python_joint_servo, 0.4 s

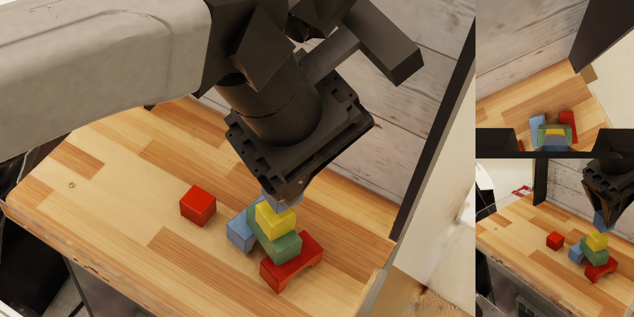R joints -12 80 66 -50 6 13, 286 -68 128, 39 -20 -90, -45 -90 0, 25. Camera -1 -213 606, 49 32 -81, 55 -83 0
arm.servo_j([-0.205, 1.403, 1.151, -0.875, 0.111, 0.232])
arm.gripper.move(0.025)

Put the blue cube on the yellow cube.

arm.servo_j([-0.204, 1.427, 1.110, -0.857, 0.102, 0.227])
arm.gripper.move(0.000)
